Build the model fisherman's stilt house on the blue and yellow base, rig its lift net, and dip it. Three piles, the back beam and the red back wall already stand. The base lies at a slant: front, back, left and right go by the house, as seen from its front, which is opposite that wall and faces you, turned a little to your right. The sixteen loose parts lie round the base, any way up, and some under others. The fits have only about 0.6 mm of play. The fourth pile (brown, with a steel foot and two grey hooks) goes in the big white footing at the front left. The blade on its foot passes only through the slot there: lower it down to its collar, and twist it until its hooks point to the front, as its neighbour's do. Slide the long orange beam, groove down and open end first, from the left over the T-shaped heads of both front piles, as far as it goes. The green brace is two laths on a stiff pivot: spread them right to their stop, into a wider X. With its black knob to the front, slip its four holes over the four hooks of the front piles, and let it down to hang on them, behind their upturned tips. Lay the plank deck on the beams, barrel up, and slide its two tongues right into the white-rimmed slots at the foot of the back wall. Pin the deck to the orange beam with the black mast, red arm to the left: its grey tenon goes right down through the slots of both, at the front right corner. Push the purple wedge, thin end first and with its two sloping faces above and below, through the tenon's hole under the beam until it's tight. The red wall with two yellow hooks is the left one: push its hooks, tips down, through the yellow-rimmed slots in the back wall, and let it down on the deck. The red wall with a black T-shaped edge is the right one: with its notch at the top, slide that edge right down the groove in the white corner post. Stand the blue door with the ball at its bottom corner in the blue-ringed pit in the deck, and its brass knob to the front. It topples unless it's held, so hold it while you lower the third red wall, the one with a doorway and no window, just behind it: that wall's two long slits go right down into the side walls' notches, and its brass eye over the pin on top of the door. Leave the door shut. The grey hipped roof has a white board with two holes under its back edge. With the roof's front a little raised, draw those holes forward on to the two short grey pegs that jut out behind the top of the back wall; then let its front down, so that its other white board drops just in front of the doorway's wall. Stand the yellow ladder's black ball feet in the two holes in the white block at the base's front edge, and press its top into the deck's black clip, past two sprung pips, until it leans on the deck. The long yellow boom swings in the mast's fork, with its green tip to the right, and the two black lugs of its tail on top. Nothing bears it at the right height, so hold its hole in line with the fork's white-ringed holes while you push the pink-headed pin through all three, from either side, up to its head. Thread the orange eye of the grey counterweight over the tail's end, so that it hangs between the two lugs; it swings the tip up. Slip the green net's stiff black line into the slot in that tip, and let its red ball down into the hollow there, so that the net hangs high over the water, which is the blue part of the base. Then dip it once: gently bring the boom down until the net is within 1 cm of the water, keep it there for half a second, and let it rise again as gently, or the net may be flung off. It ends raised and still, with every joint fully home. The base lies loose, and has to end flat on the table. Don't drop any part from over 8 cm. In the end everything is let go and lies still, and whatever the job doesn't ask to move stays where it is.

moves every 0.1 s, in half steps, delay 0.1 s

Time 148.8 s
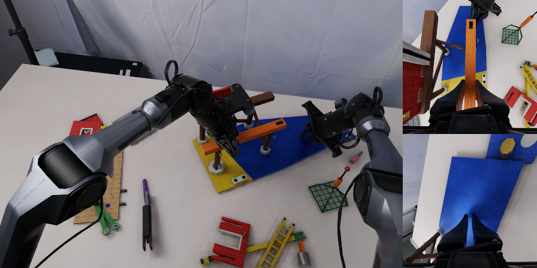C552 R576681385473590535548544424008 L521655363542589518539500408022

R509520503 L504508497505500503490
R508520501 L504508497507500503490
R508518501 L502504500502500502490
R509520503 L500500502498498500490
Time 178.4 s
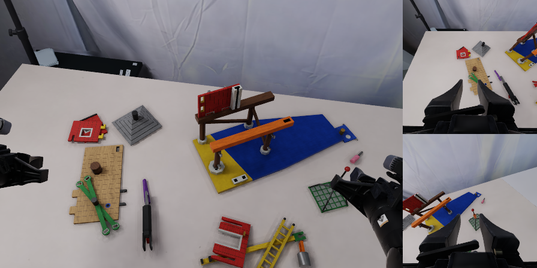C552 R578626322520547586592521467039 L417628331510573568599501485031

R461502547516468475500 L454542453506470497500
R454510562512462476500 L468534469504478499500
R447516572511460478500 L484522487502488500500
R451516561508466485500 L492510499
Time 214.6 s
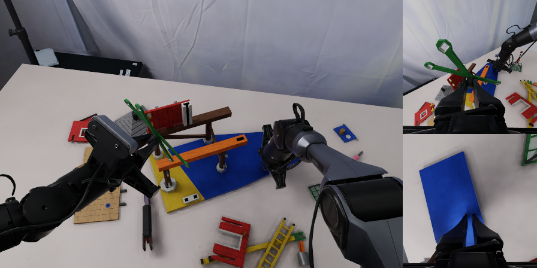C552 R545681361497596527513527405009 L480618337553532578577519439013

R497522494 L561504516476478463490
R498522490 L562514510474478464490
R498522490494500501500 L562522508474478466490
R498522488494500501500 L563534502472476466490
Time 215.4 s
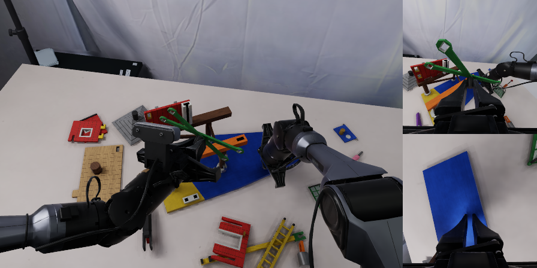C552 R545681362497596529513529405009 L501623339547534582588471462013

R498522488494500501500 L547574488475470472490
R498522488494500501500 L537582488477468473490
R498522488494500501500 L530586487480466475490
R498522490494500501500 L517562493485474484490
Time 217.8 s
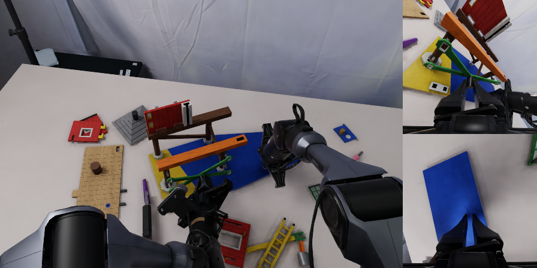C552 R545681362497596529513529405009 L502665342501536593563428527013

R498522490494500501500 L491510506
R498522488494500501500 L491510506
R498522488494500501500 L491510506499502504490
R498522488494500501500 L491512506
R498522488494500501500 L491512506
R498522488494500501500 L490510504
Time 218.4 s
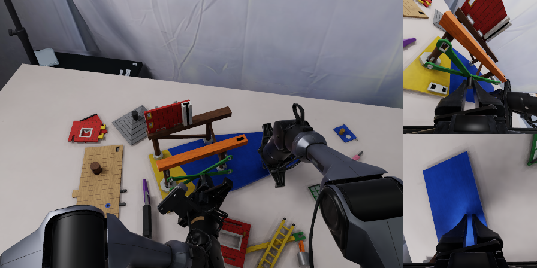C552 R545681362497596529513529405009 L502665342502536593563427527013

R498522488494500501500 L494508503
R498522490494500501500 L496506501
R498522488494500501500 L498504500
R498522488494500501500
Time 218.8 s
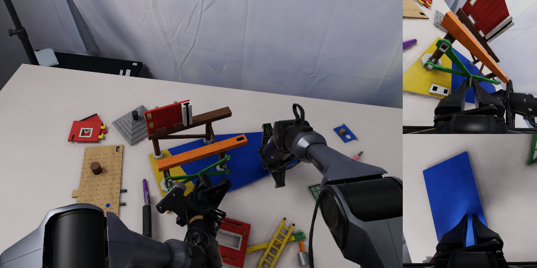C552 R545681362497596529513529405009 L501666343502536593564428527013

R498522490494500501500
R498522488494500501500
R498522490494500501500
R498522488494500501500
R498522488494500501500
R498522490494500501500
R498522488494500501500
R498522488494500501500 L500500502501500504490
R498522488494500501500 L499502506503498506490
R498522488494500501500 L499502506503498506490
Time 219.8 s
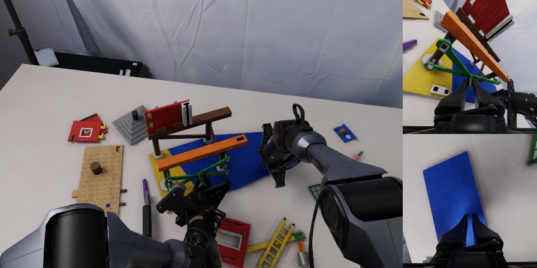C552 R545681362497596529513529405009 L501667343501537593566430527013

R498522488494500501500 L501498504
R498522490494500501500 L503490504
R500522490494500501500 L503490504501498496490
R498522488494500501500 L503490504
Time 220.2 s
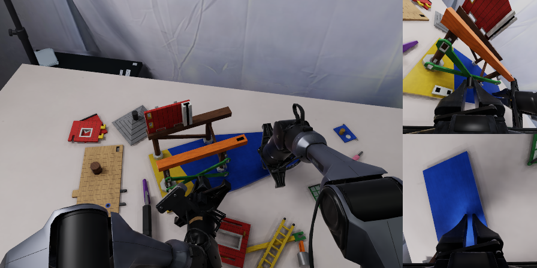C552 R545681362497596529513529405009 L500668343501537593568432527013

R498522488494500501500 L503490504501498494490
R498522488494500501500 L501492506
R498522488494500501500 L498494511
R498522488494500501500 L498494511
R498522488494500501500 L501494506
R498522488494500501500 L501494504
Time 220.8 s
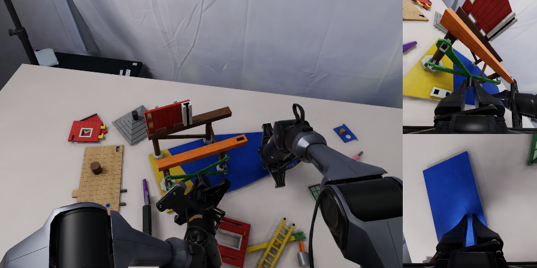C552 R545681362497596529513529405009 L500668344500536593567431527013

R498522488494500501500 L499496504
R498522488494500501500 L499496504
R498522488494500501500 L501496504
R498522488494500501500 L499496504
R498522490494500501500 L499496504
R498522490494500501500 L498496502
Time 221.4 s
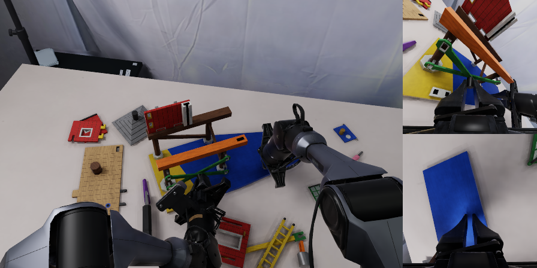C552 R545681362497596529513529405009 L500668344501536593567431527013

R498522488494500501500 L498496502
R498522488494500501500 L496496503
R498522488494500501500 L496498503
R498522488494500501500 L496498503
R498522490494500501500 L498498502
R498522490494500501500 L496498503
R498522488494500501500 L496498503
R498522488494500501500
R498522488494500501500
R498522488494500501500 L499496496
R498522488494500501500 L500492490502498502490
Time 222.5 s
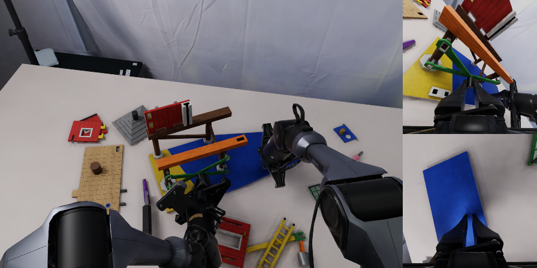C552 R545681362497596529513529405009 L501668344501537593567430527013

R498522490494500501500 L502492488
R500522490494500501500 L502494488
R498522488494500501500 L502496489
R498522488494500501500 L503500491
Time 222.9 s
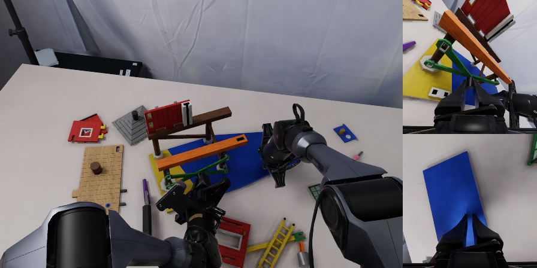C552 R545681362497596529513529405009 L500667344501536593566430526013

R498522488494500501500 L503502495
R498522488494500501500 L503502495
R498522488494500501500 L503502495498500500490
R498522488494500501500 L502502500
R498522488494500501500 L501502506
R498522488494500501500 L501502504
R498522488494500501500 L501502504
R498522488494500501500 L501502504
R498522490494500501500 L501502504
R500522490494500501500 L501502504
R498522488494500501500 L501502504
R498522488494500501500 L501502504
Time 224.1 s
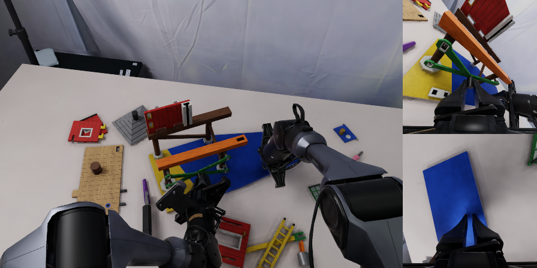C552 R545681362497596529513529405009 L500667344501536593566430526013

R498522488494500501500
R498522488494500501500
R498522488494500501500
R498522488494500501500 L496502501
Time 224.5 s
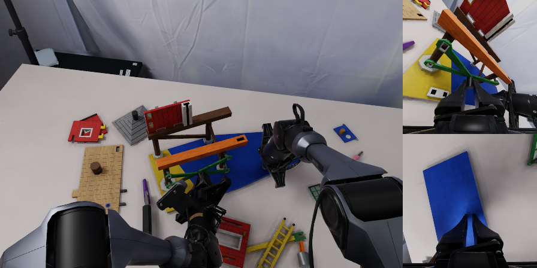C552 R545681362497596529513529405009 L501667345501536593566430527013

R498522488494500501500
R498522488494500501500
R498522488494500501500 L499502496502500498490
R498522488494500501500 L501504492503500495490
R498522488494500501500 L502504488505500493490
R498522490494500501500 L502504486505498491490
R500522488494500501500 L502504486505500495490
R500522488494500501500 L500504488
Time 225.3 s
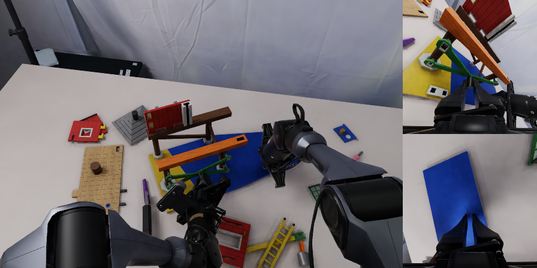C552 R545681362497596529513529405009 L501667344502536593563427527013

R498522488494500501500 L500504490504502499490
R498522488494500501500 L499502494
R498524488494500501500 L499502494
R498522488494500501500 L501504494
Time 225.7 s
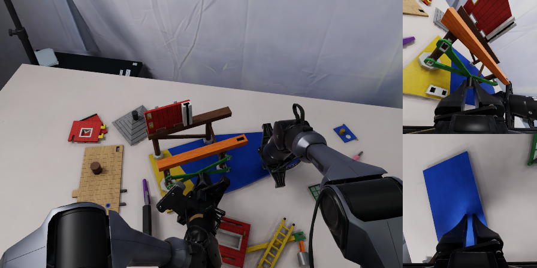C552 R545681362497596529513529405009 L501667344502535594562426527013

R498522488494500501500 L501504494
R498522488494500501500 L501504494
R498522488494500501500 L501504494
R498522488494500501500 L501504494
R498522488494500501500 L501504494
R498522488494500501500 L501504494
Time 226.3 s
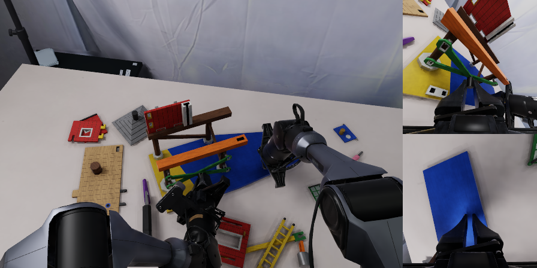C552 R545681362497596529513529405009 L501667344502534594562426526013

R498522488494500501500 L501504494
R498522488494500501500 L501504494
R498522488494500501500 L503504493
R498522488494500501500 L503504495
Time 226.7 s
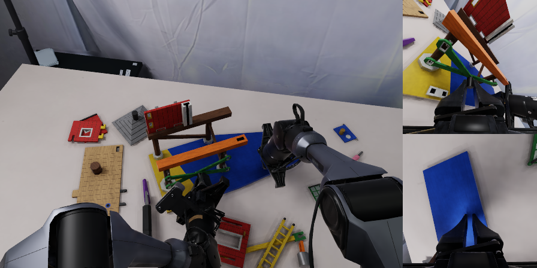C552 R545681362497596529513529405009 L501666344502534594562426525013

R498522488494500501500 L503504495
R498522488494500501500 L502504498
R500522488494500501500 L502502498
R500522488494500501500
R498522488494500501500
R498522488494500501500 L500504502498500498490
R498522488494500501500 L499508506
R498522488494500501500 L501506504
R498522488494500501500 L502506502
R498522488494500501500 L502504502
R498522488494500501500 L501504504
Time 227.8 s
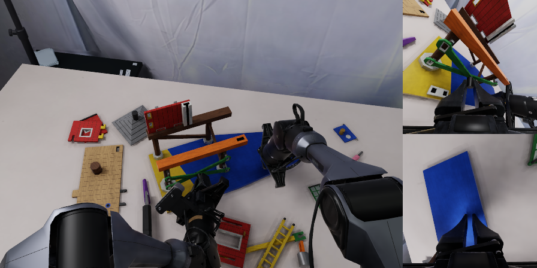C552 R545681362497596529513529405009 L500667344502534594561425526013

R498522488494500501500 L502504502
R498522488494500501500 L502502502
R498522488494500501500 L501502504
R498522488494500501500
R498522488494500501500
R498522488494500501500
